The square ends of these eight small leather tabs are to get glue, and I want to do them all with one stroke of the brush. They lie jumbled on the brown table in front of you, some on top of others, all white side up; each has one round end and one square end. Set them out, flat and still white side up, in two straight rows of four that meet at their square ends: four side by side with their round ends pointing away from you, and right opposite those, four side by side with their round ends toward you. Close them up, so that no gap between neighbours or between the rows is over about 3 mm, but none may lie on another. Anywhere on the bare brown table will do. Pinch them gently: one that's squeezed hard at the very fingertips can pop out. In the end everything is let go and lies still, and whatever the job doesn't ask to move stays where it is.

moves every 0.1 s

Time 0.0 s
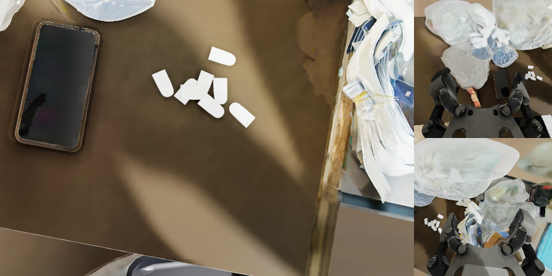C575 R612662331487557581599500516121e631657211 L465657328521559578597498476120e469651207

R492501497497493499495
R483502494495486499495
R475503493493477497486
R469505491490471496488
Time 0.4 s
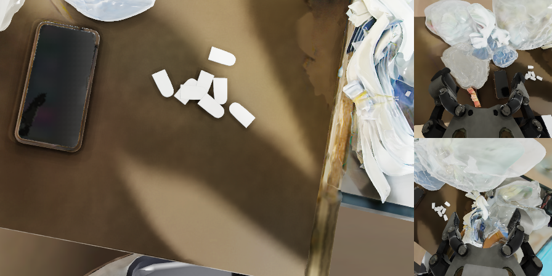C575 R603664327468565569591501542110e636656216 L465657328521559578597498476120e469651207

R466506491490467494480
R463506491491465492486e535480544
R463509492492464490480e534475549
R464511492493463488486
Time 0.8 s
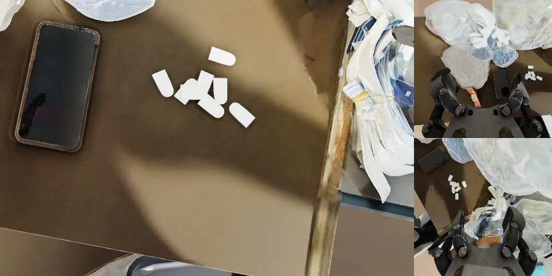C575 R588667322448578535557500582086e647648234 L465657328521559578597498476120e469651207

R463512493494464488480
R462512494496464489486e501473555
R462513494498463489479e502465556
R467516495499463486485
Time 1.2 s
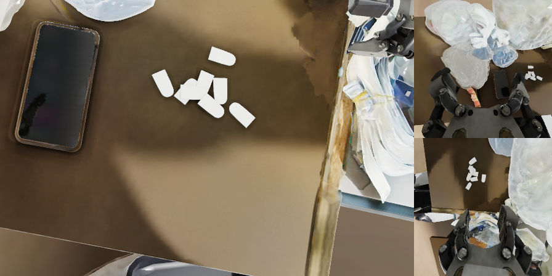C575 R573673318451587502505500600061e646637255 L465657328521559578597498476120e469651207

R466517496501463487480
R465517496502463488486
R466519496504463488480e483382573
R473523498507460485486e450357570
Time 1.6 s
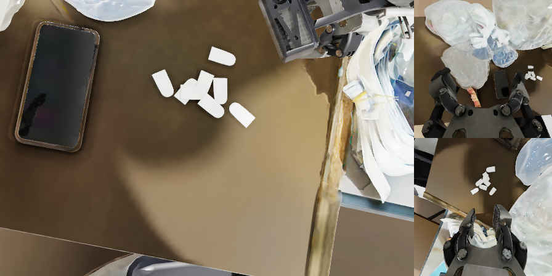C575 R554678314462591485461499592037e637618275 L465657328521559578597498476120e469651207

R480531501510454483487e417368555
R488537506513448481493e391387536
R495540512516444480500e389422519
R495540515518439480500e388451504
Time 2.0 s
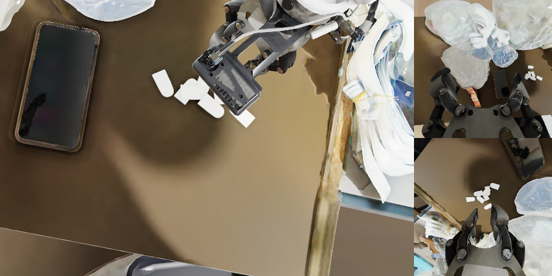C575 R541688311476595481426494568028e616596286 L465657328521559578597498476120e469651207

R490539514519437482500e394475492
R483539510518436485500e402494483
R477539506516438488500e417511478
R474538502513444492500e436525475
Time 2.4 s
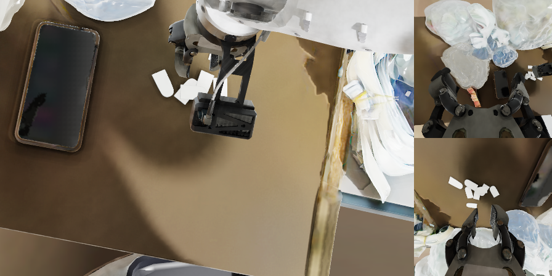C575 R531702314497600494400497499028e588594281 L465657328521559578597498476120e469651207

R476533498508458496500e460530478
R482528497505471499500
R488520500503482500500
R492514498501488500500
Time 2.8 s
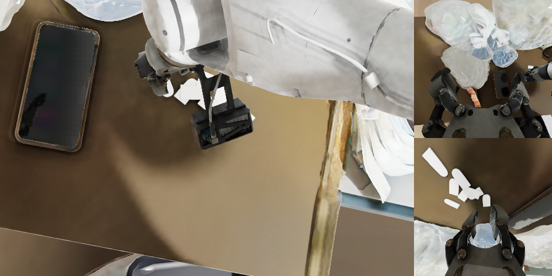C575 R524712314500600501409500459028e577604274 L465657328521559578597498476120e469651207

R495507499500494501500
R497502498
hold
hold
R500503498
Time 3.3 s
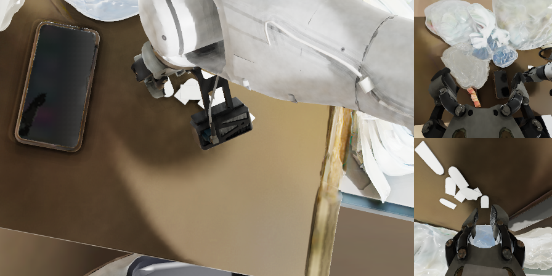C575 R524713313499600500410500457028e577607273 L465657328521559578597498476120e469651207

R500506497
R500505498
R501504498
R501505498
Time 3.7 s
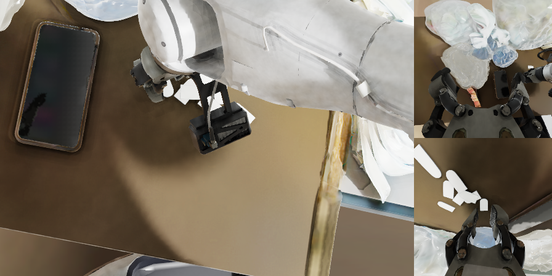C575 R523715312499600500410499456028e577608273 L465657328521559578597498476120e469651207

R501504498e506508501
R501504500e506509500
R498505497
R500505498
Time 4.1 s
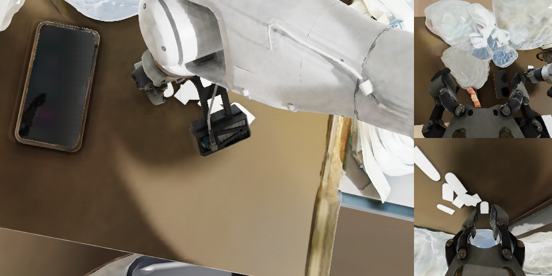C575 R524717312499600500410500457028e578611273 L465657328521559578597498476120e469651207

R500504499
R500504500
R500505500
R500500500
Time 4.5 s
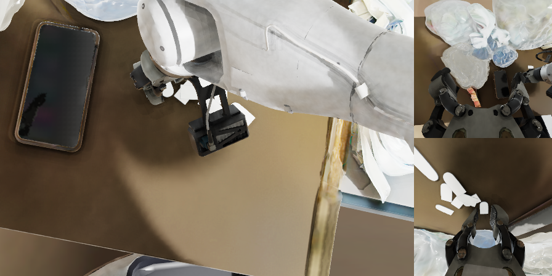C575 R524717312499600500410499457028e577612272 L465657328521559578597498476120e469651207

R500500500
hold
hold
R500501500500500500486
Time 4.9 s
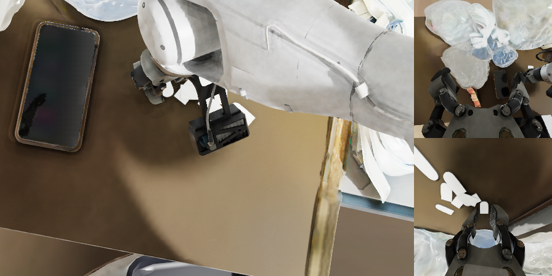C575 R524717312499600500410499457025e577612272 L465657328521559578597498476120e469651207

R500501500500500500486
R500501500500500500491
hold
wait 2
R500496500
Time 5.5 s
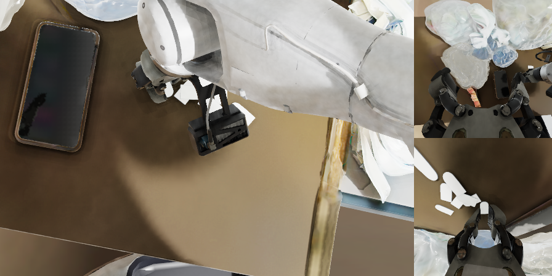C575 R524717312499600500410499457016e578611272 L465657328521559578597498476120e469651207

R500491500
R506488492500504500500
R512488484501507500500
R519490471500510500500e543489522
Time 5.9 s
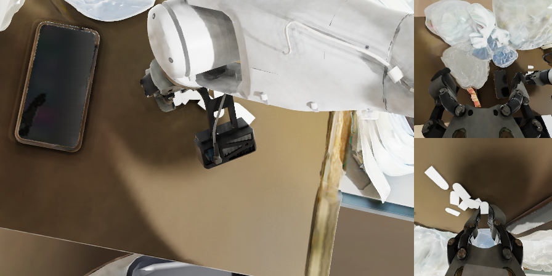C575 R528714308501600502407502464016e585606278 L465657328521559578597498476120e469651207

R522492463499514501500e550499518
R521495457498515502500
R522498456498514501500
R521502458498514502500
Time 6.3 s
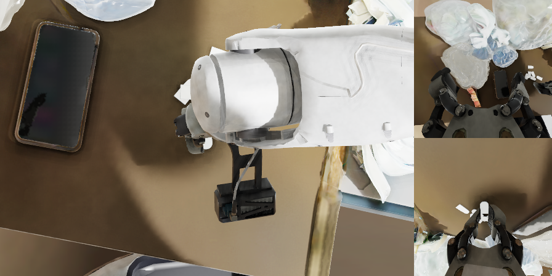C575 R538713292500600502401500485016e603608283 L465657328521559578597498476120e469651207

R521506461498513501500
R519508473500508499500
R514509482500506500500
R507508489499504500500e499497501
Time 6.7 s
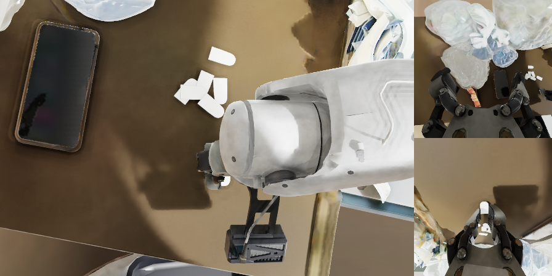C575 R544716282499600501400499498016e609610283 L465657328521559578597498476120e469651207

R502506495e489488503
R501502504
R502502504
R501501502
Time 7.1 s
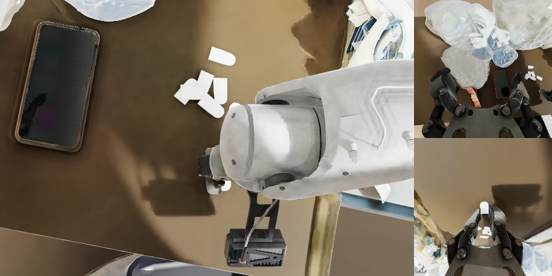C575 R545717281500600501400500498016e607607284 L465657328521559578597498476120e469651207

Re494492502
Re494492502
hold
hold
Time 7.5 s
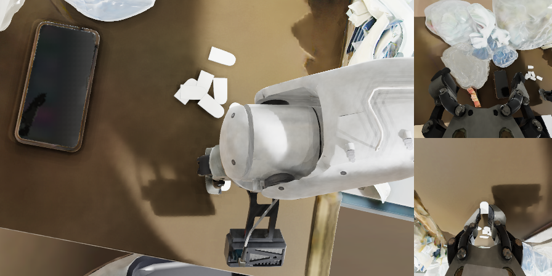C575 R545717281500600501400500498016e605606284 L465657328521559578597498476120e469651207

hold
hold
hold
R500500500500500500509
R500500500500500500509
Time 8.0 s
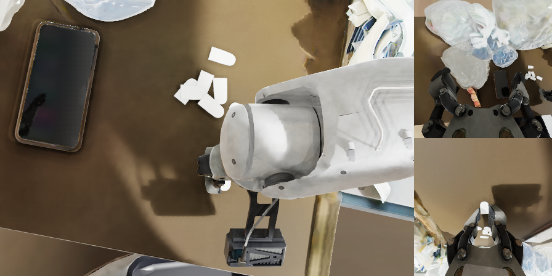C575 R545717282500600501400500498020e605605284 L465657328521559578597498476120e469651207

R500499500500500500506e489486502
R500498500e486482502
R502495500
R501492500
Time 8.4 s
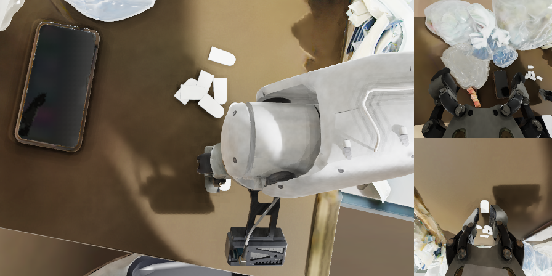C575 R545716282500600501400500498024e602600285 L465657328521559578597498476120e469651207

R502489506500491500500e490475502
R504486515500482500500e485466501
R510490529502471499500
R513496534502465500500
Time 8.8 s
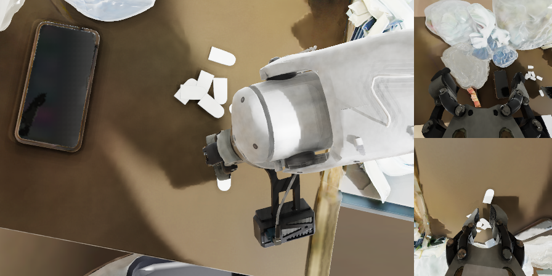C575 R546713288498600500406498466024e597590285 L465657328521559578597498476120e469651207

R515499537502463499500
R515501536501463498500
R511503528501473498500e501503500
R509505520501483499500e508510502
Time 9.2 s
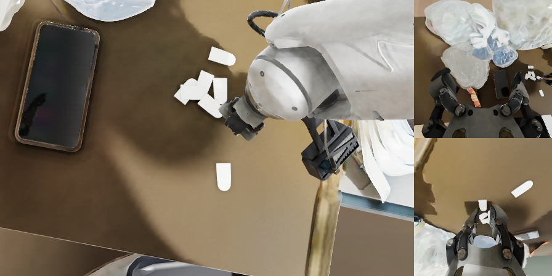C575 R551713301500600501431501427024e594587284 L465657328521559578597498476120e469651207

R501505505499493501500
R500502500
R500501498
R500501498
R500501498
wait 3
R500505499
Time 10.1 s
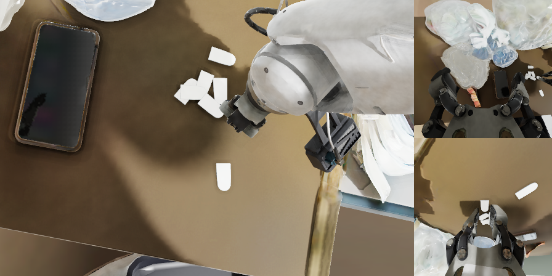C575 R551714302499600500434500425024e595589284 L465657328521559578597498476120e469651207

R500510499
R500510499
R499507500e507511501
R499503501500500501489e509509502
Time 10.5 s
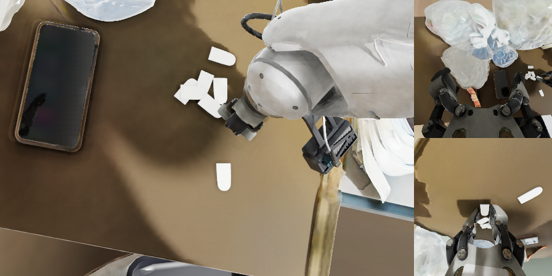C575 R551717302500600500434500425022e595592284 L465657328521559578597498476120e469651207

R498501499500501501489
R498501498500500500493
R497501497
R498501498e506505501
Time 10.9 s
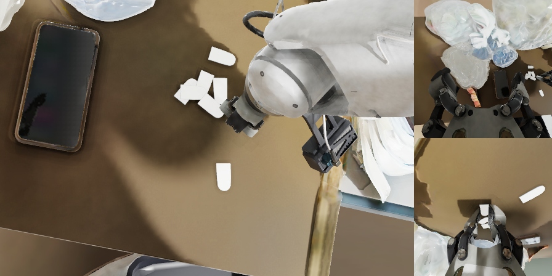C575 R551717302500600501434501425016e596592284 L465657328521559578597498476120e469651207

R498501498e508506501
R498496497
R498492497
R496487496500509501500
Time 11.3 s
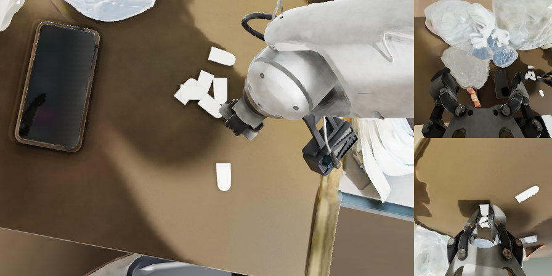C575 R551716301500600500432500427016e599593285 L465657328521559578597498476120e469651207

R494485493500518501500
R490490486500527501500
R487496482500534501500
R485502477499536501500
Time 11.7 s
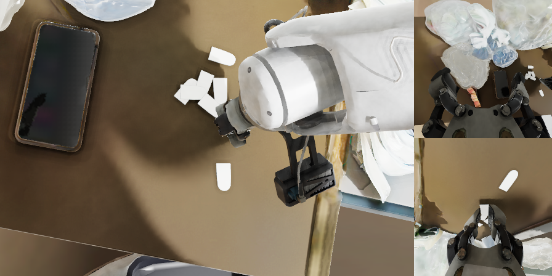C575 R548712297501600502407502463016e604596285 L465657328521559578597498476120e469651207

R485504476499536502500
R487508481499527502500
R491511484498518502500
R495509493499509501500e493503499
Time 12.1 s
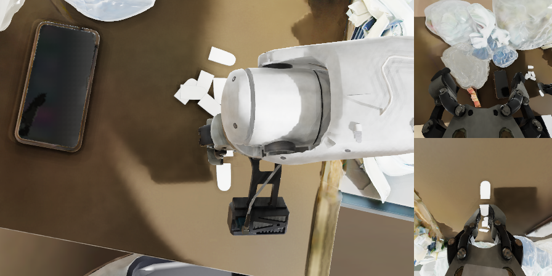C575 R545716290500600501400500497016e609608284 L465657328521559578597498476120e469651207

R498506497e486488502
R501501505
R502500504
R500499502
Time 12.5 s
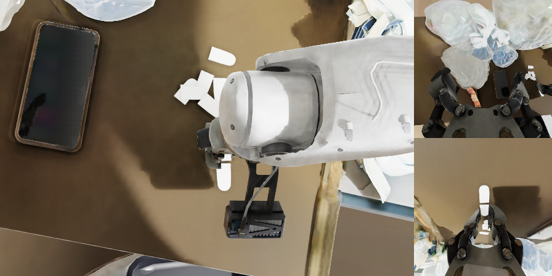C575 R545717290500600501400500498016e606605284 L465657328521559578597498476120e469651207

R500499502
hold
R500501499500502500500
R500502497500505500500
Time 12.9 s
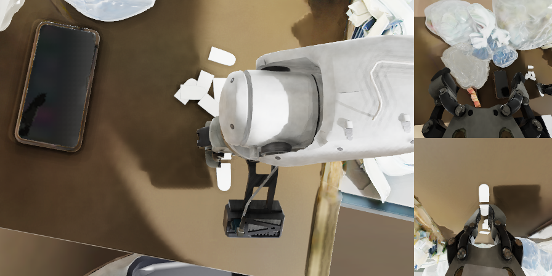C575 R545717290500600501400500500016e606605284 L465657328521559578597498476120e469651207

R500502497500503500500
R499501498e495494501
Re495493501
R501499502
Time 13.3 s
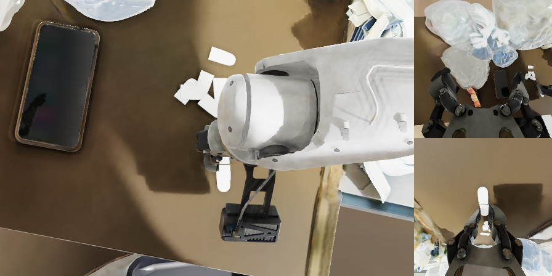C575 R544717289500600501400500502016e605605284 L465657328521559578597498476120e469651207

R501500502
hold
hold
hold
hold
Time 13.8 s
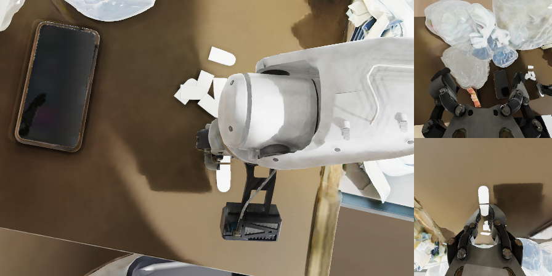C575 R545717289500600501400500502016e605605284 L465657328521559578597498476120e469651207

R500500500500500500509
R500500500500500500509
R500500500500500500506
hold
